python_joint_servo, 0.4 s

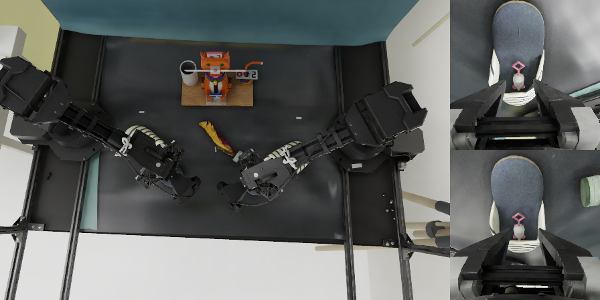R joints 25 18 11 -5 82 -11, -125 -149 75, 22 -28 -94, 79 61 0, 38. L joints -24 13 19 5 78 14, -111 176 78, 21 26 -94, -76 65 1, 37. Camera -269 -23 943, 23 0 -97, 4 -100 1
right.servo_j([0.435, 0.311, 0.185, -0.090, 1.424, -0.196])
right.gripper.move(0.038)
left.servo_j([-0.425, 0.221, 0.331, 0.092, 1.356, 0.247])
left.gripper.move(0.037)

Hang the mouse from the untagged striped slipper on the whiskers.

right.servo_j([0.444, 0.318, 0.273, -0.072, 1.326, -0.151])
left.servo_j([-0.421, 0.252, 0.369, 0.103, 1.286, 0.261])
